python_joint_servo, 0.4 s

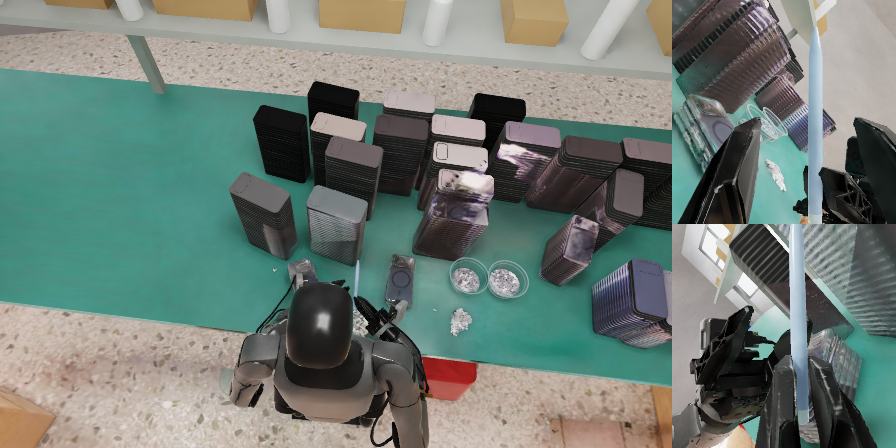R joints 35 -17 2 -36 53 17 42, 183 -66 147, 69 71 9, 57 -46 -68, 8. L joints 12 20 -18 -33 -63 24 -23, 211 -26 165, 55 -81 22, -62 -22 75, 51. Camera -180 -28 1171, 50 3 -87, 7 -100 1
right.servo_j([0.611, -0.295, 0.038, -0.635, 0.927, 0.300, 0.728])
right.gripper.move(0.008)
left.servo_j([0.205, 0.341, -0.315, -0.575, -1.101, 0.419, -0.401])
left.gripper.move(0.051)

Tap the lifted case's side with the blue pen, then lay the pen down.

right.servo_j([0.612, -0.274, 0.037, -0.643, 0.932, 0.325, 0.742])
right.gripper.move(0.000)
left.servo_j([0.199, 0.334, -0.334, -0.580, -1.108, 0.422, -0.413])
left.gripper.move(0.050)
